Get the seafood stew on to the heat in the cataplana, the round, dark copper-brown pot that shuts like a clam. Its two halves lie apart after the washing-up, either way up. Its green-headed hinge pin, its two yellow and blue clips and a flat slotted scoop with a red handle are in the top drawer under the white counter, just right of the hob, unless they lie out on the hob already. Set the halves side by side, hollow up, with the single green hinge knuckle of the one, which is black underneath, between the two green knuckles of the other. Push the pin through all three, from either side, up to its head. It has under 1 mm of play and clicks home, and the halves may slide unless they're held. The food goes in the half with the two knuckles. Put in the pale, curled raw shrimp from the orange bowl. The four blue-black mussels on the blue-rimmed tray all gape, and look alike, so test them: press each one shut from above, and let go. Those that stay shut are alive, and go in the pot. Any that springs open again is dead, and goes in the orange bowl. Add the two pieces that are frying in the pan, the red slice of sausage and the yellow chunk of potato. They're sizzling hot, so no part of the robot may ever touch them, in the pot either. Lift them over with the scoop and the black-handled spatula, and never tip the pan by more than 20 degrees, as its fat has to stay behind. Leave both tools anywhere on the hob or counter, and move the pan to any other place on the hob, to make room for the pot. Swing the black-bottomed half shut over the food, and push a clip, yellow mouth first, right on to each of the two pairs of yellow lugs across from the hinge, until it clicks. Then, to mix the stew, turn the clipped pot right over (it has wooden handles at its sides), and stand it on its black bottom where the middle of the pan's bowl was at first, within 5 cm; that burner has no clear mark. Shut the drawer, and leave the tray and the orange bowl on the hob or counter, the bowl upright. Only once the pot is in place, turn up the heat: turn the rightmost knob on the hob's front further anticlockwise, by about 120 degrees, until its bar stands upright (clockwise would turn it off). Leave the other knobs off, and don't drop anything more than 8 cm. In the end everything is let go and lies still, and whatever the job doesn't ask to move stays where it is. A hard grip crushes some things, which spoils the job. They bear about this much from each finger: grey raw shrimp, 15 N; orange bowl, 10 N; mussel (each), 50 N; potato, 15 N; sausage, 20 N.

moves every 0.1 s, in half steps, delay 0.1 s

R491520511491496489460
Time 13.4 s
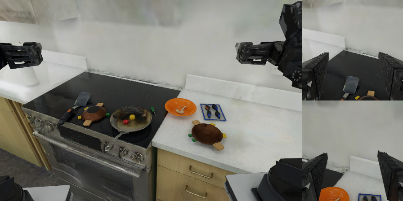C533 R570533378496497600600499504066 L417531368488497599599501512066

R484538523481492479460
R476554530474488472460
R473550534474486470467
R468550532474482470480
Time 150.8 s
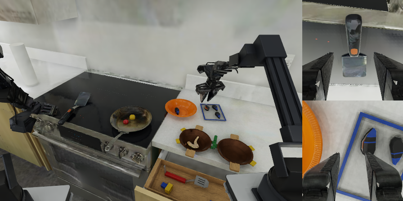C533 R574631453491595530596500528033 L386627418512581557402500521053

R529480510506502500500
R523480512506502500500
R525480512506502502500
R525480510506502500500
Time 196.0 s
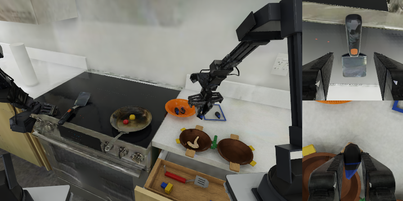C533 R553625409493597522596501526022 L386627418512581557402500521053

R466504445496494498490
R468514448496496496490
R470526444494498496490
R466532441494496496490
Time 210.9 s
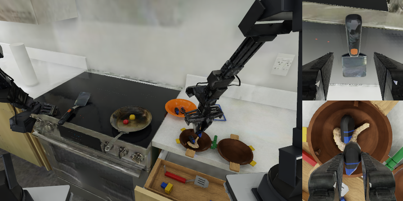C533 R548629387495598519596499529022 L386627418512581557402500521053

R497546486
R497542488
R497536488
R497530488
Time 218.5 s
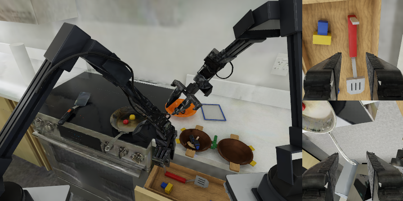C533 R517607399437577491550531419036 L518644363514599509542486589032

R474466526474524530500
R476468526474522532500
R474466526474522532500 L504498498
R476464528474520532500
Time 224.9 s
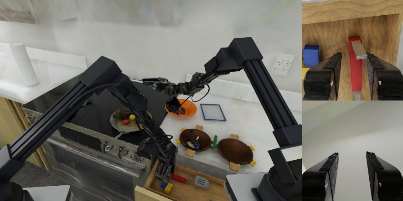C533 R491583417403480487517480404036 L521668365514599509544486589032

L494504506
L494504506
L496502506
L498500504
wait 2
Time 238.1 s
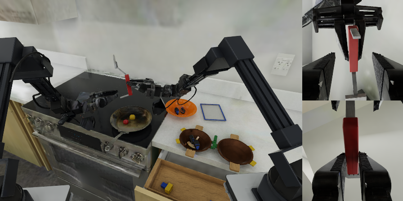C533 R474583414402481495509481402016 L461596411596486525479523595049

R539480461486490475490 L436524501476482522500
R536472471489492479490 L454514501483486517500
R542462471494492477490 L450512504483486517500
R549466457492490469490 L446518504480484521500
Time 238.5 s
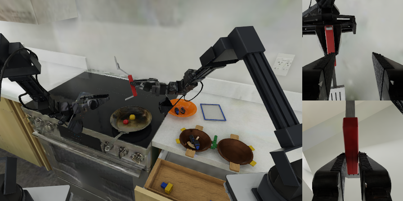C533 R481580408401495490511471405016 L453600412594500534468530590049

R543468463494492473490 L452514503483486519500
R547468461496494474490 L444516502484484521500
R551470454496492468490 L438518503482482523500
R545472461498494472490 L446514504485484519500
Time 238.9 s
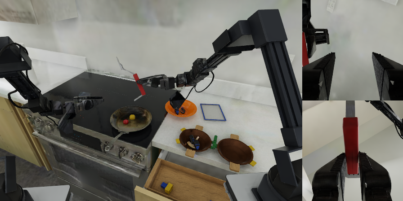C533 R488576402401509486511466407016 L446603413590514540458534584049

R549474461500494468490 L440518504482480521500
R555482454499494462490 L430524503480478527500
R561486454499494456490 L419530504478476530500
R561492458501496454490 L412530504478474532500
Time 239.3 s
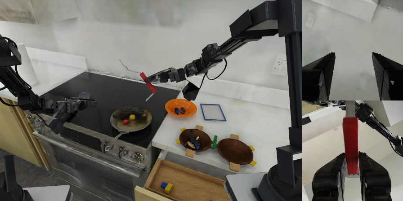C533 R497571395406530482507463407016 L435608414582532548443536574049

R567512467499500454490 L412532504480472533500
R572526469497502456490 L412532504480472533500
R569546483493502455490 L414532502482474533500
R563564495491502453490 L410532503482472533500
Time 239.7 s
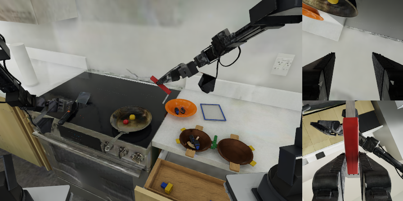C533 R508574391417553481496461408016 L422614415566552554426531559049

R541576511493498453490 L414532502484474531500
R528580526497496456490 L416530502486474529500
R512564523498494470490 L436520499490482521500
R497558520504490468490 L432518499490480521500
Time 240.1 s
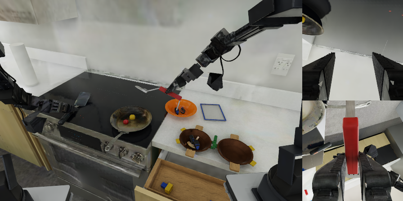C533 R515586395434572479486460409016 L409620416547568557413522545049

R490558523507488464490 L422522502488476525500
R482564531511486459490 L409526505488472531500
R475566536513486457490 L403526507490472533500
R469568542517486459490 L407524507492474531500
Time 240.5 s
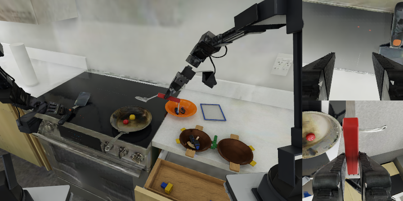C533 R512596401454587480483469406016 L396625417526578557405510530049

R467568546519486461490 L407526507494474530500
R476550532514490473490 L432520503494482522500
R475550534516492473490 L458518497495490512500
R473554544520492471490 L476512494498496506500
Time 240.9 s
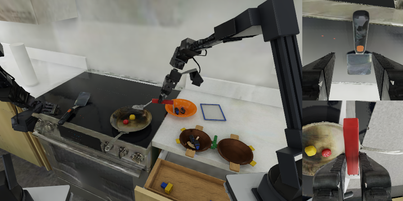C533 R508605408471595486483481403016 L388626418512581557402500521049

R475546536518492475490 L482510495
R469550534520490475490 L484510495
R471554540522492472490 L486512493
R476548532520492477490 L486510495
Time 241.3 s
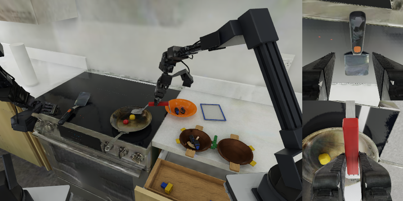C533 R503613415486599496484493402016 L387627418512581557402500521049

R478546522513492485490 L488508495
R485544517509494491490 L492506495
R489544515507496492490
R491530509504496494490
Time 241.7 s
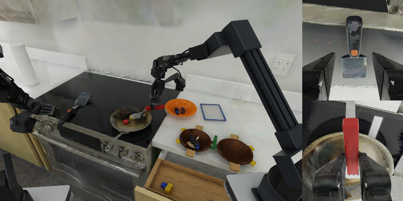C533 R501620417491600499485498401016 L386628418511582557402499520049

R492524503504496496490
R494524500
R494522502
R494524498
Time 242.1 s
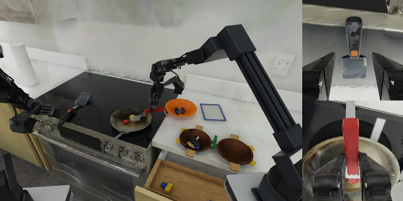C533 R501623418492600500485499401016 L386628418511582557402499520049

R496520500
R494522498
R494520498
R494514500
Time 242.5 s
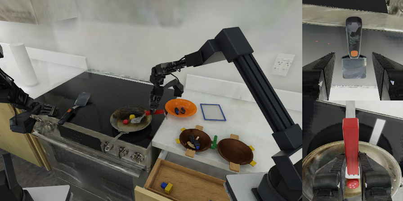C533 R501627418492600500485499401016 L386628418511582557402499520049

R494508500
R496504500
R494502500
R496504498
R494502498
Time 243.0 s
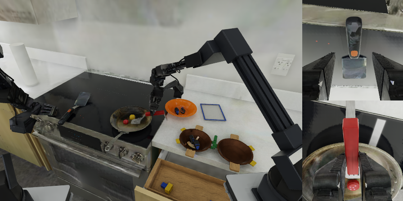C533 R501628418492600500485499401016 L386628418511582557402499520049

R496502498
hold
hold
hold
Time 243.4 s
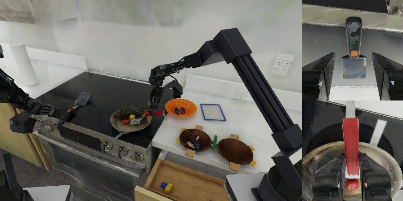C533 R500628418493600501486500401016 L386628418511582557402499520049

hold
L509524513
L517546521500502500500
L518552525
L522548528
L520538528
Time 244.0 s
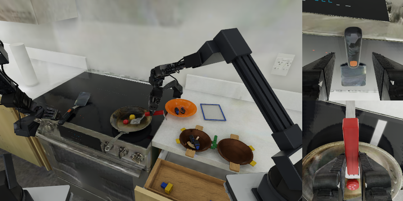C533 R501628418493600501486500401016 L387637421511582556402499520049

L516532523
L513522519
L509516517
L507514515
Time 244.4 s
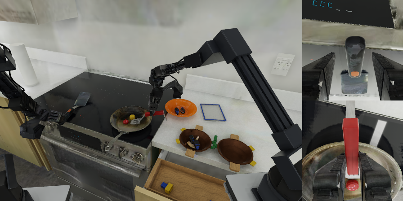C533 R501628418493600501486500401016 L387641423511582556402499520049

L505512514
L507512515
L503512514
L505514512500500498500
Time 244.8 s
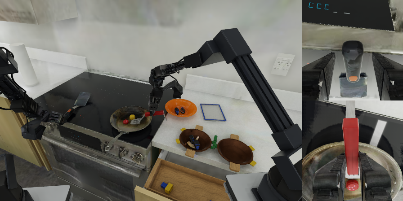C533 R501628418493600501486500401016 L386644425511582557402499520049

L505510510
L507504509
L508500505
L508498505
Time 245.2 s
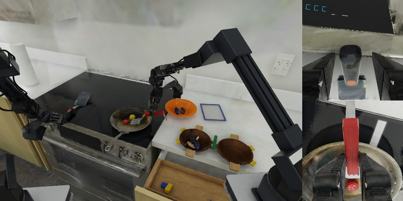C533 R501628418493600501486500401016 L386645425511582556402499519049

L508498505
L508498505
L508498505
L506498502
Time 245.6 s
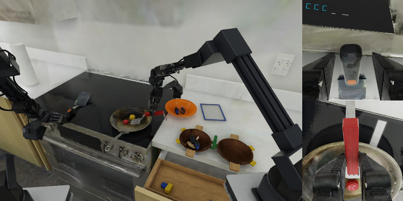C533 R501628418493600501486500401016 L387645426511582557402500519049

hold
hold
hold
L498498500500500500460
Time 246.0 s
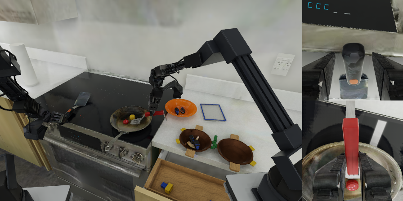C533 R501628418493600501486500401016 L387645426511582557402500520042

L498500500500500500460
L498500500500500500465
L498498502500500500473
L498500500500500502473
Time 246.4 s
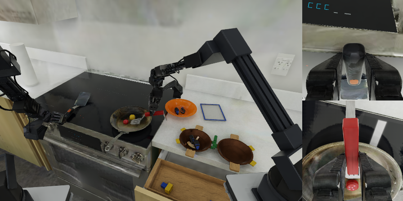C533 R501628418493600501486500401016 L387645426511582556402500520028

L498500500500500500473
L500472498
L500442498
L502414500
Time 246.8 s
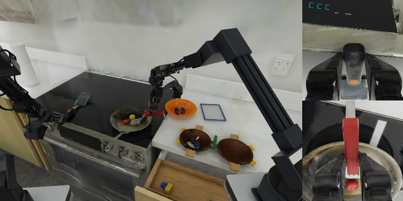C533 R501628418493600501486500401016 L388643425512582555402501519028

L506396504
L512412505508516507490
L516434501509534511490
L518448499511542511490
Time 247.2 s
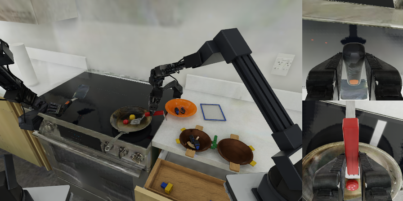C533 R501628418493600501486500401016 L389630426514581556404498528028

L514452499513542511490
L508450501517540511490
L504448500517538509490
L504446502519538509490
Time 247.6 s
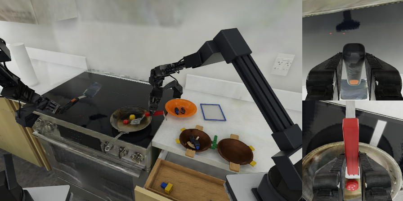C533 R501628418493600501486500401016 L394626425525579556416489553028

L504444504521538512490
L505442508523538512490
L505442508525536512490
L505440508525536510490
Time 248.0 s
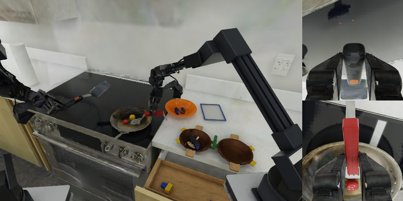C533 R501628418493600501486500401016 L398620425537574557436476573028

L505440508527536510490
L505438508529536512490
L507438509529534512490
L510440507529534512490
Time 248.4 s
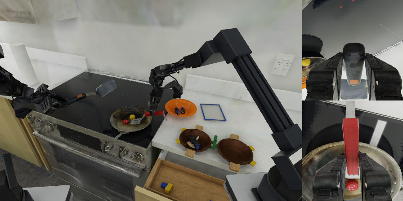C533 R501628418493600501486500401016 L401615425545569557454463581028

L508442507529534512490
L505442508531534510490
L503446508533534510490
L504448506533532510490
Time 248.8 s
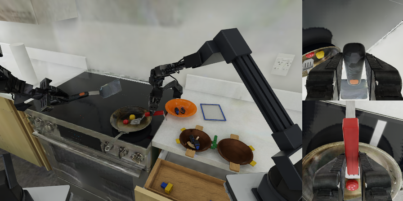C533 R501628418493600501486500401016 L405609425554563556476448582028

L504452506533532510490
L506456506533532510490
L506458504533532510490
L506464502533530508490
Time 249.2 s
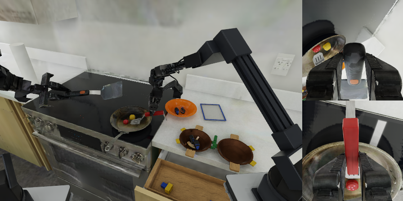C533 R501628418493600501486500401016 L408602425563555554500430571028

L508466503533530508490
L508470503535528509490
L510472503536528507490
L510470503536528507490
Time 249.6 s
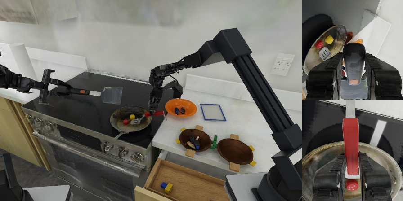C533 R501628418493600501486500401016 L411598425570548552517417554028

L512470503536528507490
L512470503536528507490
L512470503536528507490
L514470503538526505490
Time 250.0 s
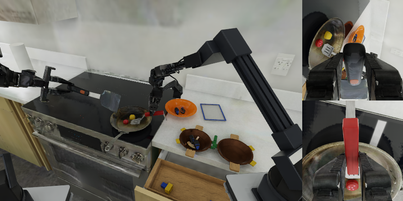C533 R501628418493600501486500401016 L413593425577542548529410532028

L516472501538526505490
L516470501540526505490
L518470503540526505490
L520472503540526503490
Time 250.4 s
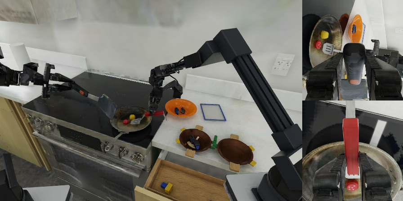C533 R501628418493600501486500401016 L415590424582536545536407509028

L524472504540528503490
L522474504542526503490
L520472503542526503490
L520472503542524501490
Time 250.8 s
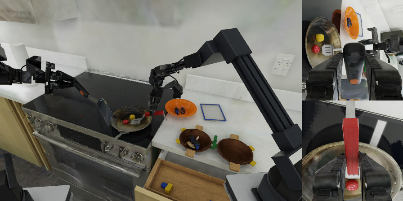C533 R501628418493600501486500401016 L418587424588529538538410481028

L520474503542524501490
L522474502542524501490
L520472503544524501490
L520472503544524499490
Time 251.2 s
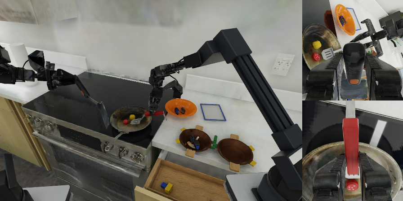C533 R501628418493600501486500401016 L421584424592523531535419454028

L522472502544522499490
L526466502544522499490
L532462500544522499490
L534462502544524497490
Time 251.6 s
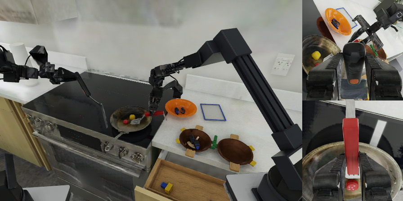C533 R501628418493600501486500401016 L424580423596517523528434431028

L532466502544524497490
L530470500544522497490
L526470500544522495490
L524472502544522495490
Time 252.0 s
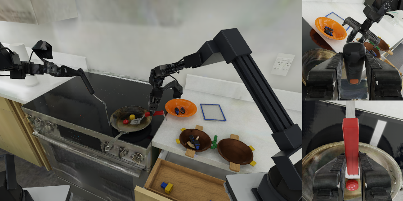C533 R501628418493600501486500401016 L429576423598512513517454413028

L526476500544522495490
L522478500545520493490
L522480500545520493490
L520482501545520493490
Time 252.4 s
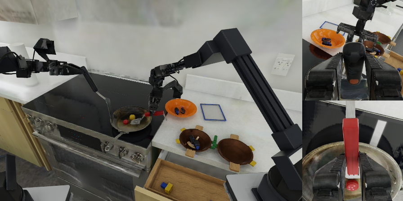C533 R501628418493600501486500401016 L432574423600508502503482402028

L518484501545520493490
L516498501531514494490
L512510501516506495490
L512514501508502497490
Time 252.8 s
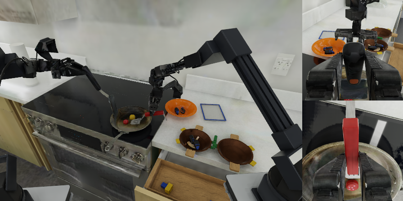C533 R501628418493600501486500401016 L434575423600507496496497400028

L510512501506502496490
L510512501
L510512501
L508510501
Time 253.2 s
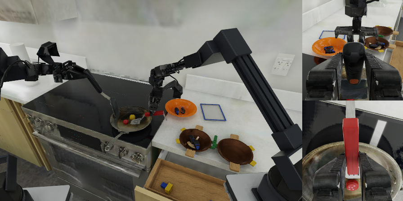C533 R501628418493600501486500401016 L435578423600506496496498400028

L510508501506502498490
L508506501
L508502503
L506496502
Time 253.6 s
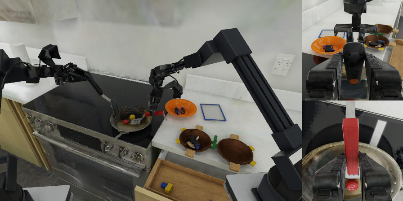C533 R501628418493600501486500401016 L435581422600506495495499400028

L506492502
L506492502
L506492502
L506492502
L504494502
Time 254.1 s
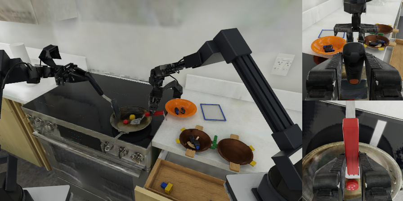C533 R501628418493600501486500401016 L436580423600506495495500400028

L502494502
L500496500
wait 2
L494510498498502498490
L490518497498506496490
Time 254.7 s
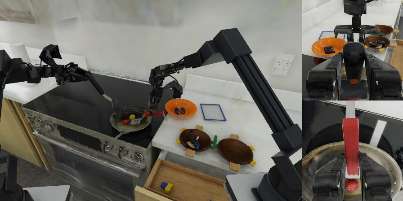C533 R501628418493600501486500401016 L436580423600505494494501400028

L490520497498506498490
L492520497
L492520497
L494520498
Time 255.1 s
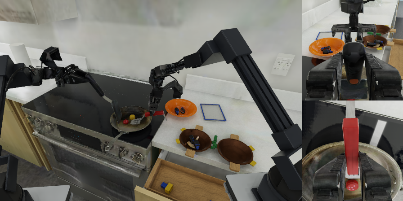C533 R501628418493600501486500401016 L436583423600504492492501400028

L494522498
L494522500
L494524500
L494518500
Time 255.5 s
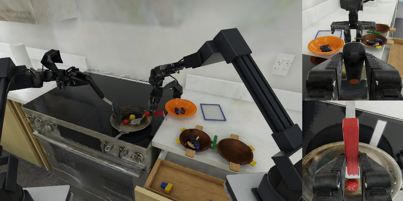C533 R501628418493600501486500401016 L436586423600504492492500400028

L492512499
L492508499
L494506500
L494506498
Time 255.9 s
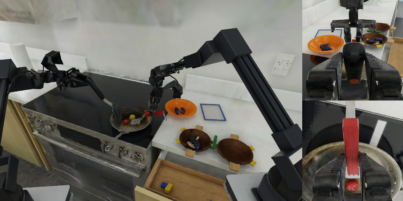C533 R501628418493600501486500401016 L436586423600504492491500400028

L494508498
L494506498
L496504500
L496504500
